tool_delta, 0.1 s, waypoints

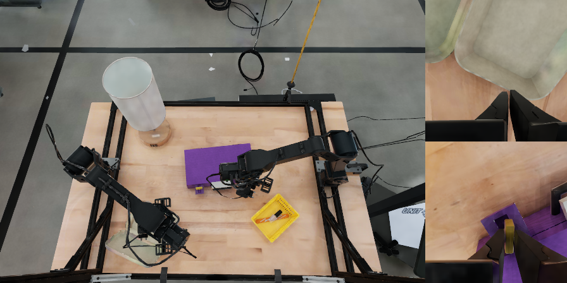R 121 988 268, -1 100 0, -93 -1 38, 7. L -170 964 96, 1 100 0, -10 0 99, 0. Camera 1055, -1 91 41, 100 1 0

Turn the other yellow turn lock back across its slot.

R500500500501501601493 L500500500499500501500
